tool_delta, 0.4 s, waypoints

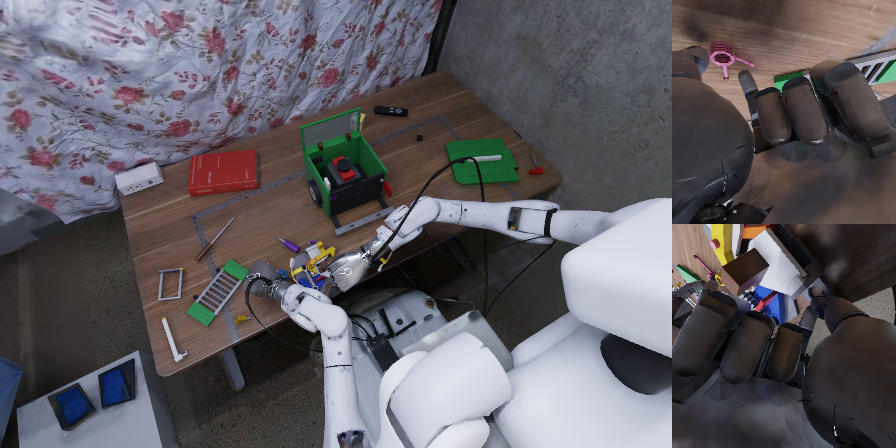R -1 955 344, -38 91 18, 85 27 45, 0, tips -53 -158 224, -56 -164 223, -25 -142 141, -5 -144 132, 11 -151 128. L -196 938 387, 2 96 28, -100 0 8, 32, tips -71 143 216, -72 186 220, -35 149 126, -22 154 116, -3 163 109. Camera 963, 0 86 51, 100 0 0

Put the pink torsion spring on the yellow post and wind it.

R500502502499500500500t500500500i500500500l500500500 L498500510500500500503t500501500i500500500
